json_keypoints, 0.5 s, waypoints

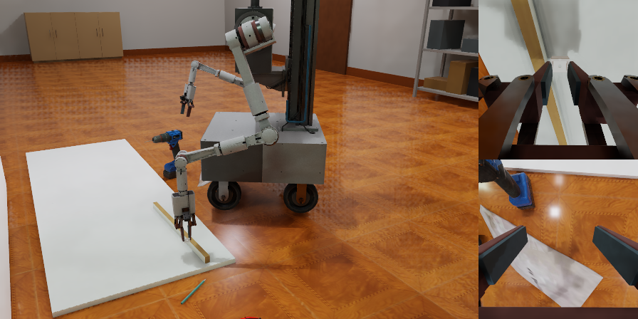R 503 -466 319, 21 16 -97, 59 -81 -1, 78. L 293 595 89, -2 0 -100, 91 41 -2, 19. Base. Camera -35 2055 960, 7 -94 -34, -100 -8 0
{"right": {"points": [478.0, -484.7, 434.6, 473.9, -426.3, 318.9, 531.5, -505.5, 318.4]}, "left": {"points": [295.9, 595.1, 209.1, 311.3, 602.7, 88.7, 275.4, 586.6, 89.6]}, "base": [0.0, 0.0, 0.000]}

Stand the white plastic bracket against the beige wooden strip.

{"left": {"points": [304.9, 526.1, 200.4, 310.6, 524.6, 80.1, 290.7, 527.2, 80.8]}}
